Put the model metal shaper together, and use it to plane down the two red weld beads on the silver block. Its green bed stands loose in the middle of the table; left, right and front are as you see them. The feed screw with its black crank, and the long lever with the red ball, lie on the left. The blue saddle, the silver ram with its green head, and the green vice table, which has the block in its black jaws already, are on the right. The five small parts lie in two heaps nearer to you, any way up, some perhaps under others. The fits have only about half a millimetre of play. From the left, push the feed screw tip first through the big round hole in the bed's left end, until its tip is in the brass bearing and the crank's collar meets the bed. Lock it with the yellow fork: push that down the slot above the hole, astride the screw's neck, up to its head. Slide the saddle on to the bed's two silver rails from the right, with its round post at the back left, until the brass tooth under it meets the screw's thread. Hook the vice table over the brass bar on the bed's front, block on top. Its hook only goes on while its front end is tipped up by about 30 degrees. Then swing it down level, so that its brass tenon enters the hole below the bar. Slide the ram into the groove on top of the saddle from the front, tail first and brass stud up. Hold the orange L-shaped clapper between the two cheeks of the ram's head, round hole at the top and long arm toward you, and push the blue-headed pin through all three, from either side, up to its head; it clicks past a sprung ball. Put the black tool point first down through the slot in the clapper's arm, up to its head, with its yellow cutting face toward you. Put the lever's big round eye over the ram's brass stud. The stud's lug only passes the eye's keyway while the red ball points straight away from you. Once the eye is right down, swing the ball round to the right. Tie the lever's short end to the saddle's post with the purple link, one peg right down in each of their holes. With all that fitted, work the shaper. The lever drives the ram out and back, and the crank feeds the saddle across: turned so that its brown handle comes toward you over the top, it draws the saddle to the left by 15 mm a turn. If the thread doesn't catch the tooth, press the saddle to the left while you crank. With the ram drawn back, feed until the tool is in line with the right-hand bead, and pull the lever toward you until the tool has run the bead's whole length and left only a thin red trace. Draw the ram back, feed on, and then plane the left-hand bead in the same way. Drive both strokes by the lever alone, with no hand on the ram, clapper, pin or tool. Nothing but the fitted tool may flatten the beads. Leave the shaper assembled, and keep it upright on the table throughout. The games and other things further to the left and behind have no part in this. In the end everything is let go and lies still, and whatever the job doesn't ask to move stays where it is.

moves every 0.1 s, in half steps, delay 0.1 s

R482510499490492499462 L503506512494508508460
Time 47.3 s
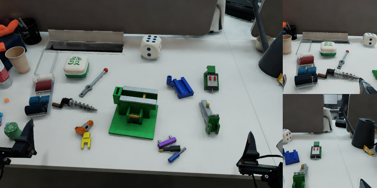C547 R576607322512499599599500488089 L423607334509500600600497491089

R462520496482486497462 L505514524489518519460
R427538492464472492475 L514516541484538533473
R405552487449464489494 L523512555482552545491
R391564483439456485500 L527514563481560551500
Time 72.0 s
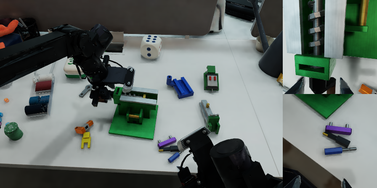C547 R530630316463571559585500553051 L477628374525595520485524404042

L431498449507438476500
L419508448508424470500
L418506454510416465500
L419506452510414463500
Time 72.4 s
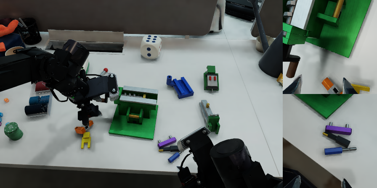C547 R530630316463571559585500553051 L468627356536589528523521405049

L417506450510414463500
L419506452510416465500
L420506456508416468500
L426504470509426474500
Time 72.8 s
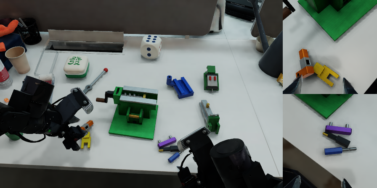C547 R530630316463571559585500553051 L459629342541580544562511422049

L433504479507436480500
L446502493507452490500
L452500500506460496500
L462498510506472502500
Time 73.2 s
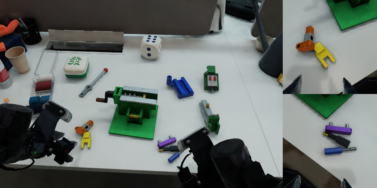C547 R530630316463571559585500553051 L451631333538572558585497448049

L469498516506480508500
L471498517506484510500
L471498519506484510500
L471498519506486510500
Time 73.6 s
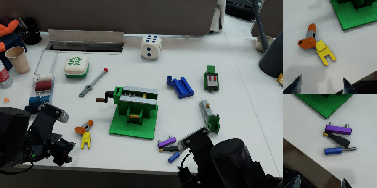C547 R530630316463571559585500553051 L450631332537572559587495451049

L471498519506486510500
L477498515504488508500
L485498511504492506500
L492498506502496504500
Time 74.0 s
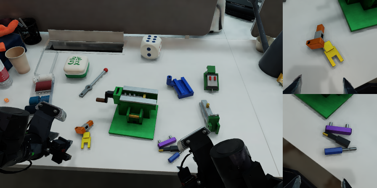C547 R530630316463571559585500553051 L448631334533572562589498455049

L496498504
hold
hold
hold
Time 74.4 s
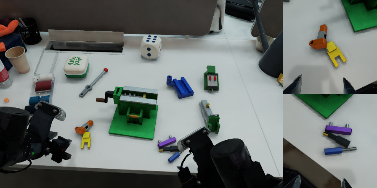C547 R530630316463571559585500553051 L447631335531572563590500456050

L506504502494490502500
L512510503486482503500
L522524505472466505500
L528534505462452508500
L528536503458446510500
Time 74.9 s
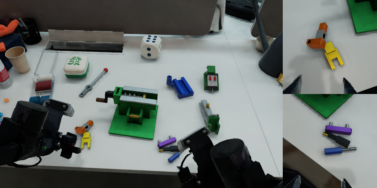C547 R530630316463571559585500553051 L451633336521579558595499468050

L524536501458446510500
L518532497466454510500
L512528493472462507500
L504518492480474507500
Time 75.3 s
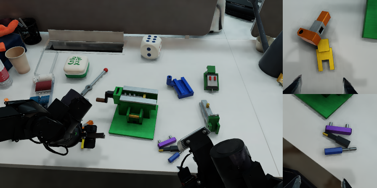C547 R530630316463571559585500553051 L457638338503590543600500495050

L502512492484480507500
L496508490490490504500
L494506490494496504500
L492504492
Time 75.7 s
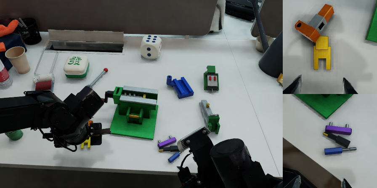C547 R530630316463571559585500553051 L459640338496594535600501508050

L492504492
L494502492
L494502492
L496502494
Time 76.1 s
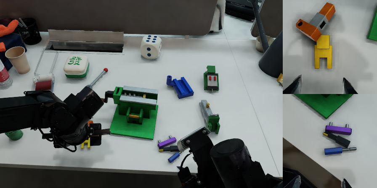C547 R530630316463571559585500553051 L458640337495594534600502508050

hold
hold
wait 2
L498520508
L499534512
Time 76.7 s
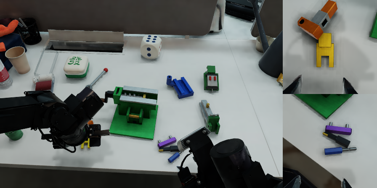C547 R530630316463571559585500553051 L458641337494594533600503508050

L499538514502498498500
L501532514
L501518510
L500516508
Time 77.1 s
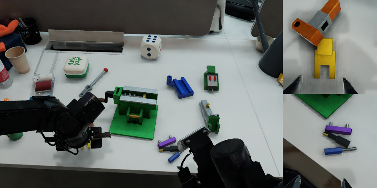C547 R530630316463571559585500553051 L457646339494594533599503510050

L500516508
L500518506
L500518506
L502518506
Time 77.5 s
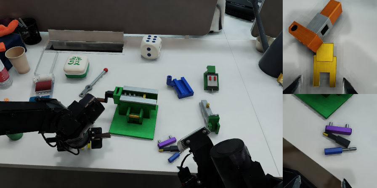C547 R530630316463571559585500553051 L457649340494594534599503510050

L502518506
L502512504
L502506502498502498460
L502504500498502498460
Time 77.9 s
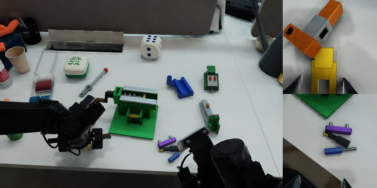C547 R530630316463571559585500553051 L457652341494594534599503510043

L502502498500502498464
L502502500500500498473
L502502500500502498473
L502502500500502498473
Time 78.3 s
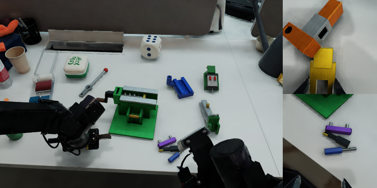C547 R530630316463571559585500553051 L457652341494594534599503510028

hold
hold
hold
hold
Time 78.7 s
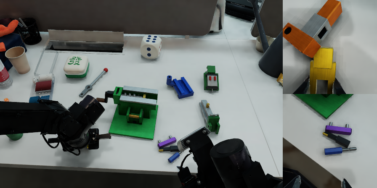C547 R530630316463571559585500553051 L457652341494594534600503509028

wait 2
R492494504506490492481 L493498486
R484488509511482483481 L485496475
R471478517524466467489 L481480475
R461470524534456456500 L485462483
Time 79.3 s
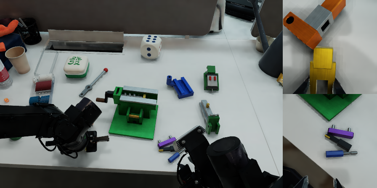C547 R528629316463571559580493559033 L456652338496594533600501509028

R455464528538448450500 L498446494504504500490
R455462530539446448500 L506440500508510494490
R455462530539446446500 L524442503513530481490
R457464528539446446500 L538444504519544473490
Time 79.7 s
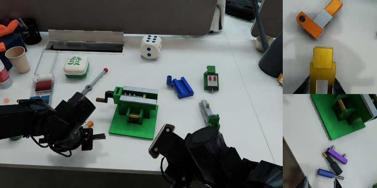C547 R519622321464569563550458575032 L456643337502594535600497503028

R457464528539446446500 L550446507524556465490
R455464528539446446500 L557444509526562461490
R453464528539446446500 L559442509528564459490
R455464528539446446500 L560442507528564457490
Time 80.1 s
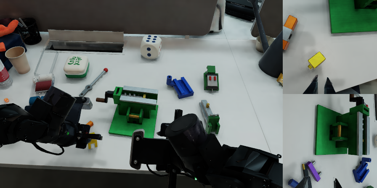C547 R510616326463566566505430572032 L465634337536584540592475469005

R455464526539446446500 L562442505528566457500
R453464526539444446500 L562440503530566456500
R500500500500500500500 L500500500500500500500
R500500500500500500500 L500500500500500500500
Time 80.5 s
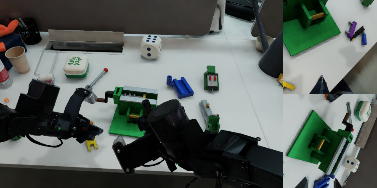C547 R502610331461562568465422551032 L474626337568567531567461437000

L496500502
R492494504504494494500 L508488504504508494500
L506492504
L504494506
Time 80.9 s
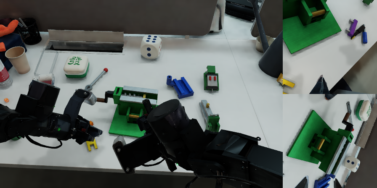C547 R502610331462563568465422552032 L473627337567568530568460438000

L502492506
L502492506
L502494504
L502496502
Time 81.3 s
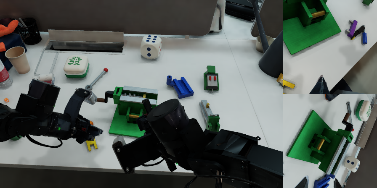C547 R502610331462563568464422552032 L474627337567568530568460438000

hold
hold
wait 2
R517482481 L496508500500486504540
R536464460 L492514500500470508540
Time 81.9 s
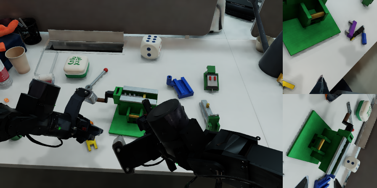C547 R502610330462563568464422552032 L474626337567567531568461438005

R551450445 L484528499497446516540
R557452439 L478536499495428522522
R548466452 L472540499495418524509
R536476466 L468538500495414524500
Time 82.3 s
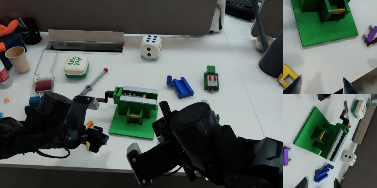C547 R510600321461562568464422551032 L473631336546574549588470462050

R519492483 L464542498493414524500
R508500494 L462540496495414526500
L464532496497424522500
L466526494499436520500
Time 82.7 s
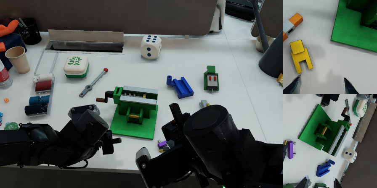C547 R514598317461563568464422551032 L470637335511580559599483504051

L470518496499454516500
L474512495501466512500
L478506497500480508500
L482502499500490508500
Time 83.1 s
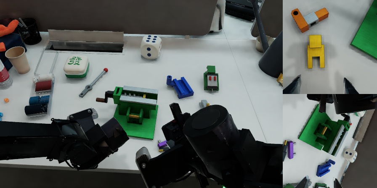C547 R514598318461563568464422551032 L467641335486581557594492534051

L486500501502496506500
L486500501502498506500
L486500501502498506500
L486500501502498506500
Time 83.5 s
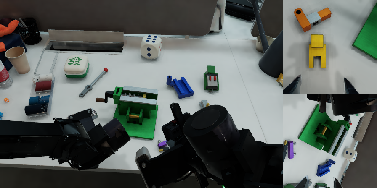C547 R514598318462563568464422552032 L467641335485581557593492536051

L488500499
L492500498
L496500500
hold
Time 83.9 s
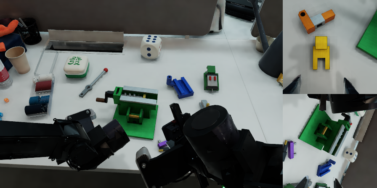C547 R514598317462563568464422552032 L465641335483580558593494536051

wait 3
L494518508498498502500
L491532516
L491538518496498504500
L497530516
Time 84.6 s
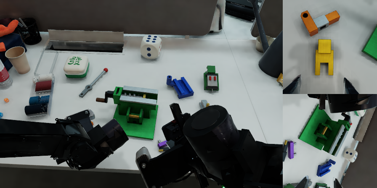C547 R514598317462563568464422552032 L463644336480580557592496538051

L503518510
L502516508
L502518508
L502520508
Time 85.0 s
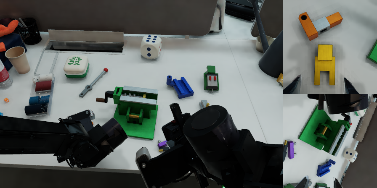C547 R514598318462563568464422552032 L462647339479580557592497539051

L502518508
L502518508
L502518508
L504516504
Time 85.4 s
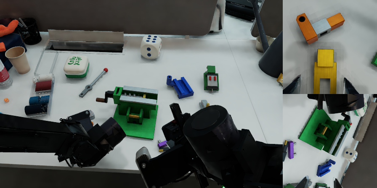C547 R514598318462563568464422552032 L461650341479580557592497539051

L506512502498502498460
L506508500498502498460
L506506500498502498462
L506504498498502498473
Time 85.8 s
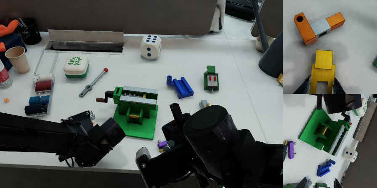C547 R514598318462563568464422552032 L461651341479580557592497539028

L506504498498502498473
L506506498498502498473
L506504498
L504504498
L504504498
